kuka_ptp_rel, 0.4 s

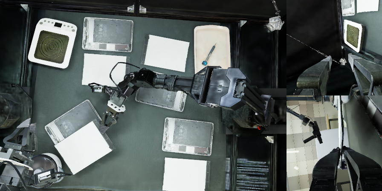R joints -15 43 2 98 69 -45, -70 92 85, -82 55 -17, 13 -11 -99, 3. L joints -55 -8 32 46 113 -43, -36 268 255, 89 -20 -42, -41 9 -91, 28. Camera 6 -12 840, 7 -6 -100, 0 -100 6

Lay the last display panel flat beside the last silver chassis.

R: PTP_REL {A1 4.98, A2 -5.22, A3 8.02, A4 2.14, A5 -5.66, A6 -2.49}
R: GRIP(0.0)
L: GRIP(28.6)
